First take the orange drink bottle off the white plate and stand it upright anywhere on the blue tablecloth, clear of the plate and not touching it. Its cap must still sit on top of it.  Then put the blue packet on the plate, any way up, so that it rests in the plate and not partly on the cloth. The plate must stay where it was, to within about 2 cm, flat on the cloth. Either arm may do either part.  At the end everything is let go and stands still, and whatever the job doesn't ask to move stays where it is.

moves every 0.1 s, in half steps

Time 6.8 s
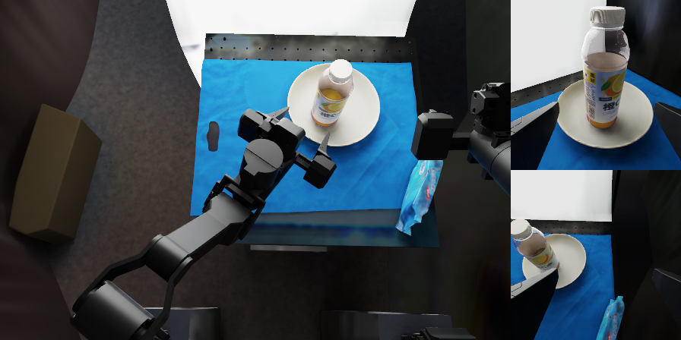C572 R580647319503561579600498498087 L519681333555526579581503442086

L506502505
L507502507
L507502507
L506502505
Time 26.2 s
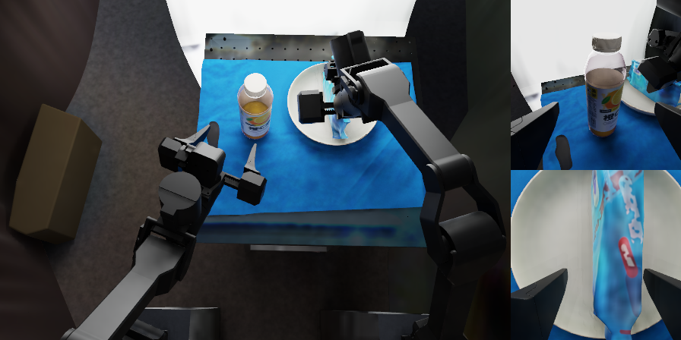C572 R546703347499593538600498507069 L484674321538525589592503460086

hold
hold
R501480493
R502460486
R505434472
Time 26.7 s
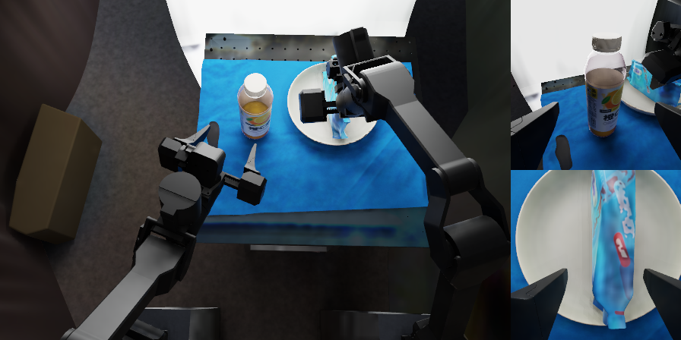C572 R547698345499593538600498507069 L484674321538525589592503460086

R508422459
R517426447
R522436441
R518458451
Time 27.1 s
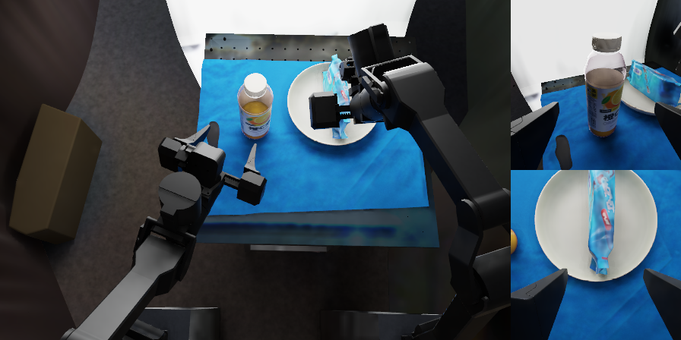C572 R550684336499592538600498507069 L484674321538525589592503460086

R517472464
R508486483
R501496493
hold
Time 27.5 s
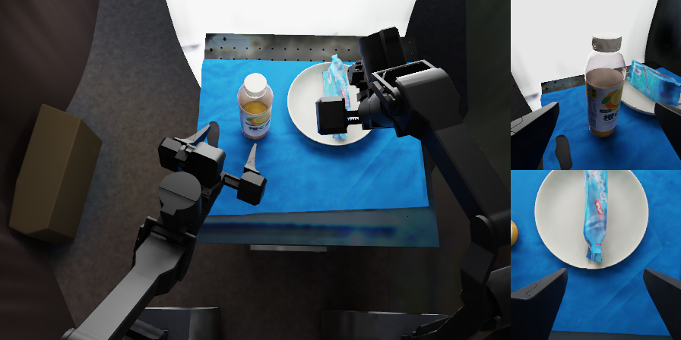C572 R551681332499592538600498507069 L484674321538525589592503460086

hold
hold
hold
hold
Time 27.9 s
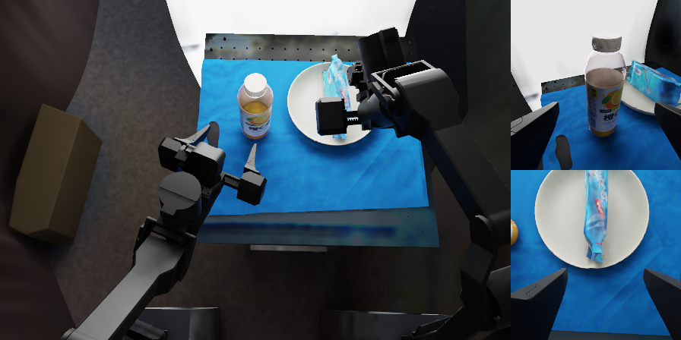C572 R551681332499593538600498507069 L484674321538525589592503460086

hold
hold
hold
hold
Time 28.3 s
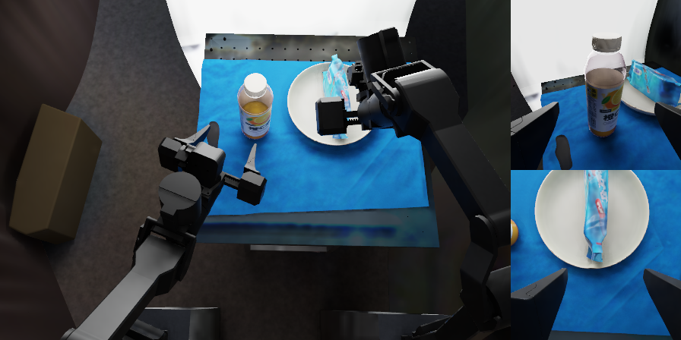C572 R551681332499592538600498507069 L484674321538525589592503460086

hold
hold
hold
hold
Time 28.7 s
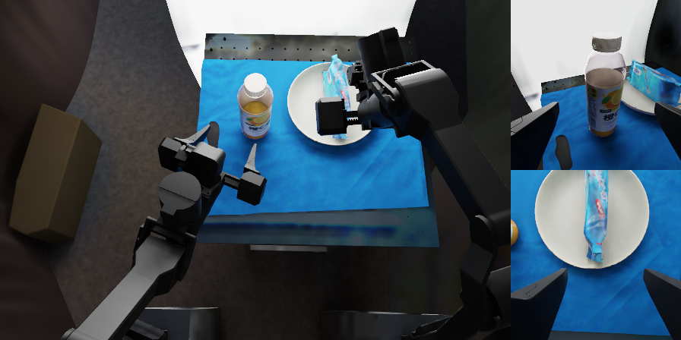C572 R551681332499592538600498507069 L484674321538525589592503460086

done
